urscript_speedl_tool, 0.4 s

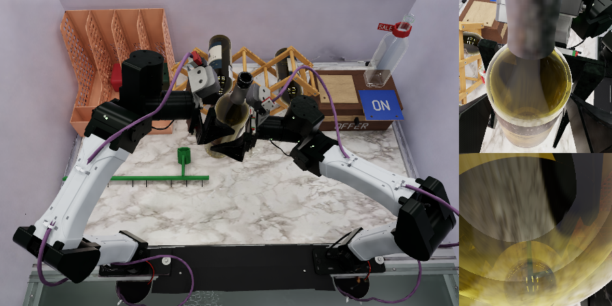R -27 623 410, -99 -8 6, 6 -4 100, 86. L -5 553 405, 94 26 22, 22 4 -98, 76. Camera 941, 0 87 49, 100 0 0

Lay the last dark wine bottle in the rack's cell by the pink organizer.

speedl(in_tool([-0.099, -0.025, -0.140, 0.03, -0.21, 0.28]), a=5) # right
rq_move(0) # right
speedl(in_tool([-0.001, 0.002, 0.002, -0.01, 0.00, 0.02]), a=5) # left
rq_move(152) # left
